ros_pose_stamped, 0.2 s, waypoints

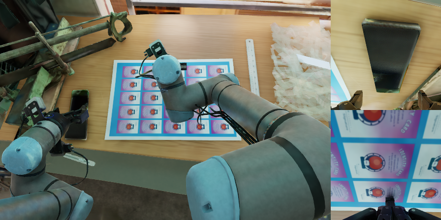R 700 90 17, 57 6 -82, -10 99 0, 0. L 464 412 67, 69 12 -71, -17 99 0, 88. Camera 196 6 802, 37 10 -92, 12 -99 -6
right_pose: {position: {x: 0.7001, y: 0.0901, z: 0.0170}, orientation: {x: -0.050, y: 0.953, z: 0.014, w: 0.300}}
right_gripper: {position: 0.0000}
left_pose: {position: {x: 0.4642, y: 0.4124, z: 0.0673}, orientation: {x: -0.078, y: 0.921, z: 0.032, w: 0.380}}
left_gripper: {position: 0.0876}

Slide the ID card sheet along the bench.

right_pose: {position: {x: 0.7029, y: 0.0904, z: 0.0140}, orientation: {x: -0.051, y: 0.953, z: 0.013, w: 0.297}}
right_gripper: {position: 0.0001}
left_pose: {position: {x: 0.4644, y: 0.4124, z: 0.0672}, orientation: {x: -0.078, y: 0.921, z: 0.032, w: 0.379}}
